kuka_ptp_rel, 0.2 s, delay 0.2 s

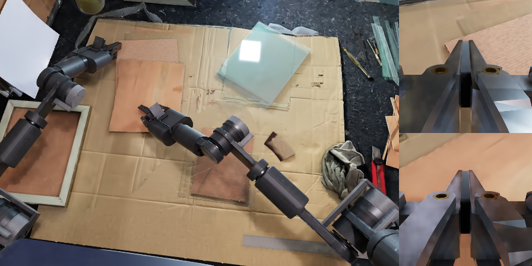R joints -56 96 36 -71 19 40 6, 548 185 43, 54 64 -55, 77 -64 0, 0. L joints -109 -85 115 -81 -2 42 -13, 771 319 27, 79 -21 -57, -25 -97 0, 0. Camera 49 -49 975, 43 6 -90, 14 -99 0

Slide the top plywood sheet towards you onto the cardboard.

R: PTP_REL {A1 1.45, A2 0.41, A3 -0.22, A4 2.25, A5 0.49, A6 -0.91, A7 0.14}
